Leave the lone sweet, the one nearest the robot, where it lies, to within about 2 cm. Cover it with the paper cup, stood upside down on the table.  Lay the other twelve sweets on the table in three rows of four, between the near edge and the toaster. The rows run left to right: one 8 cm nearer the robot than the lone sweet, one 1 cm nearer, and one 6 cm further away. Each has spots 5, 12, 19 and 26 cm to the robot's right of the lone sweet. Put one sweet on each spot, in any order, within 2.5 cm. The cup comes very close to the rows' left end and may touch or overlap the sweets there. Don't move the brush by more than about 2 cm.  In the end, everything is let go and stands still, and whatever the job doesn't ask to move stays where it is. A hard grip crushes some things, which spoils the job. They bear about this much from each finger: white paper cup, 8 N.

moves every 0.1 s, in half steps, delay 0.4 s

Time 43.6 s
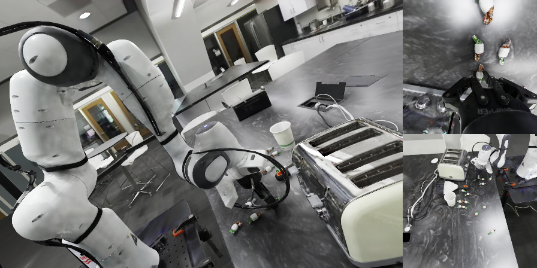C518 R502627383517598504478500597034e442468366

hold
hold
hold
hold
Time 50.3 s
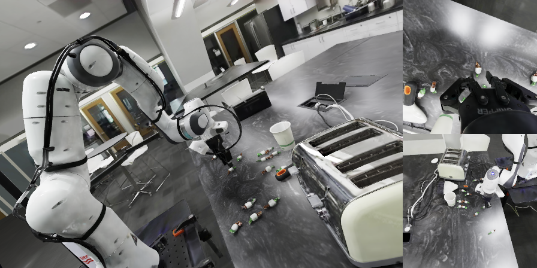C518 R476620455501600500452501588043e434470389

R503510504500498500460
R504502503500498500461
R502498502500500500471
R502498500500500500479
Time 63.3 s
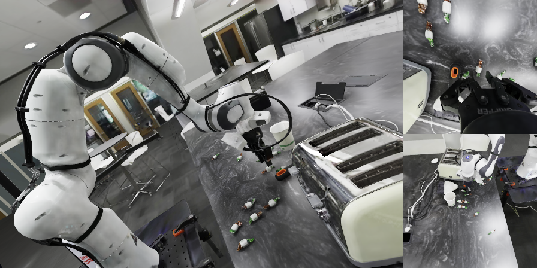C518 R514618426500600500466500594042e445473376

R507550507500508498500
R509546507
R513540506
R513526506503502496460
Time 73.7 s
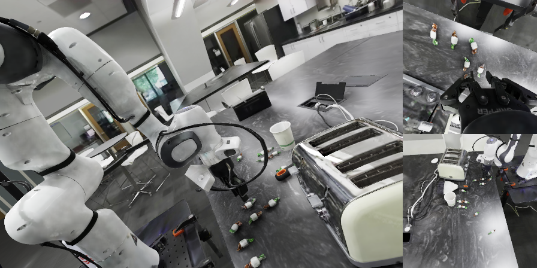C518 R482612388502600501451500587042e421454361

R506502594495494505500
R502502577495496505500
R503502581495494505500
R503502585496494503500
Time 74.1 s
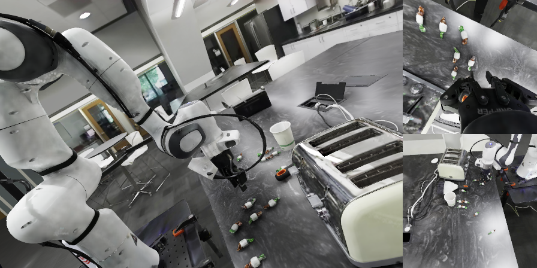C518 R483612400502600502446500584042e424455364

R506500596496492503500
R502500579496496503500
R503500581495496505500
R505502583495494505500
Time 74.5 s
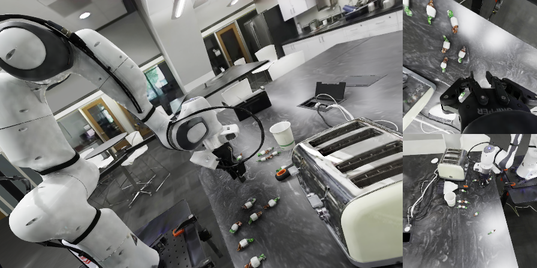C518 R485612413502600502440500580042e427458368

R506502594496492503500
R502502579496494503500
R501502583496494503500
R503502587496494503500
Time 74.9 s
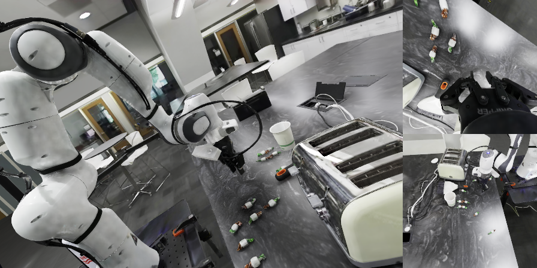C518 R486612424502600502437500577042e429460372

R506500596496494503500
R504500579494496503500
R503502583494494503500
R503502587494494503500
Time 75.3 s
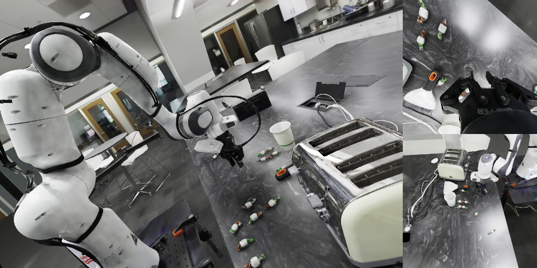C518 R488612437502600502432500573042e433463376

R505502598496492503500
R502502581496496503500
R502508579496498503500
R503512573494498503500
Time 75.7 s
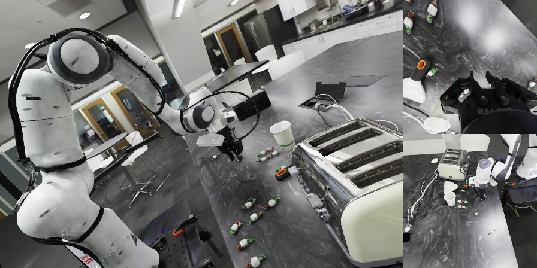C518 R489612447502600502428500570042e435466380

R503512571494500503500
R502510565494500503500
R501508551496502503500
R499512538496504501500
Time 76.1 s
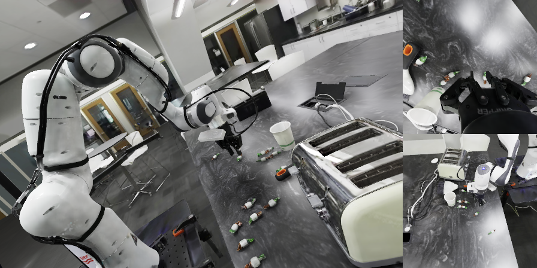C518 R490612460501600502424500566042e438471385

R498514528496504501500
R497516524494504501500
R495516522494504501500
R495514522494506501500
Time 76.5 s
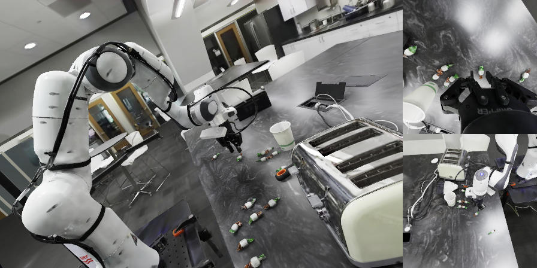C518 R491614467501600502423499564042e440475389

R497512520494506501500
R498512518494506501500
R498508514494506501500
R497506510494506501500
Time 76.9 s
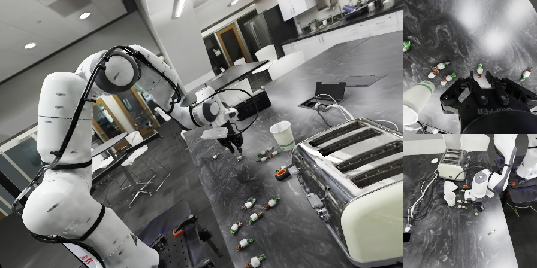C518 R491616470500600503423499564042e442478390

R495502505492504499500
R496498503492504499500
R494496503492504499500
R494496503494506501500
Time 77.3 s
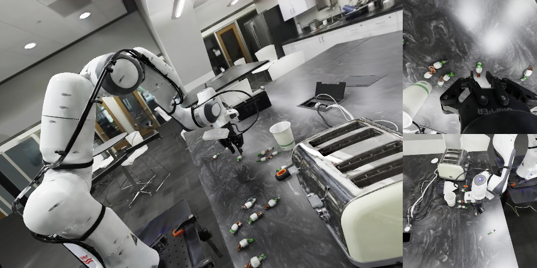C518 R491618472500600503423498564042e443480392

R494496501494506501500
R494496501494506501500
R494496501494506501500
R494496501494506501500
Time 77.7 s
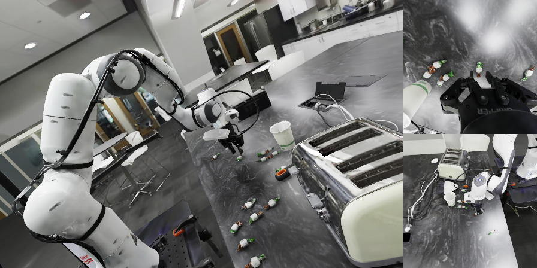C518 R492619473500600503423499564042e443480392

R494496501494506501500
R494496503494504499500
R496498503
hold
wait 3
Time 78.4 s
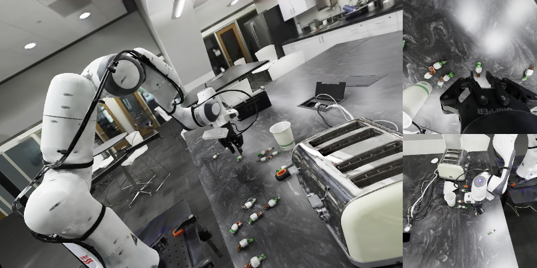C518 R491618473500600500424500565042e443480393

hold
hold
hold
hold
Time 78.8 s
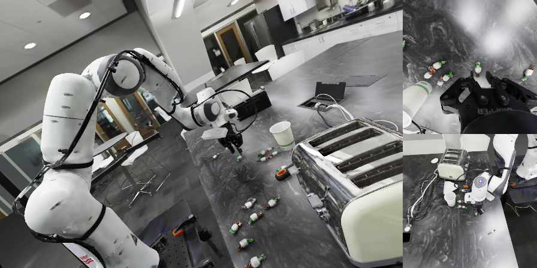C518 R491618473500600500425500566042e442480393

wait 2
R502514500500498500500
R502528502500496500500
R502542502
R503550506
R505546509
R507538511
R506524513506498499460
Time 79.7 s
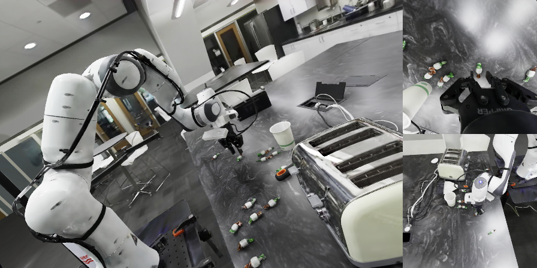C518 R491620472501600498424501565042e443481394

R506512513508498499460
R504504513508498499461
R504502513506498499471
R505502511506498499479
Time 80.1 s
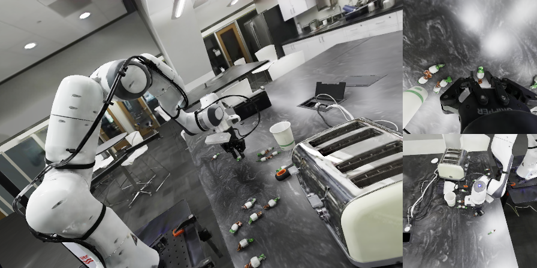C518 R491626472500600496423502564041e444485396

R503502510506498499479
R503502510506498499479
R501502510506498499490
R501502510506498499490
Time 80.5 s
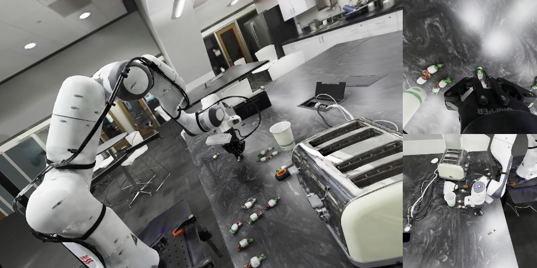C518 R491627472500600497423502564021e445486396

R501502510506498499490
R501502510506498499490
R501470506506498499490
R500440500
R495414461504504501490
R490396422504508501490
R478412388501510504490
R471436369499512504490
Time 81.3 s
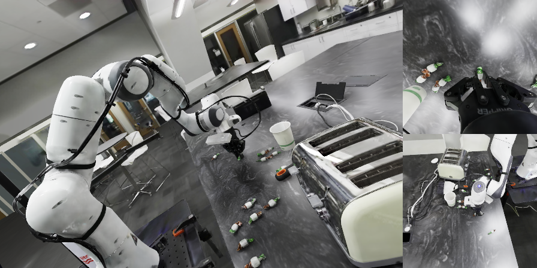C518 R492626473501600498423502564021e444484395

R465458370501510504490
R464474405503506504490
R463482410503506504490
R466484409503508504490
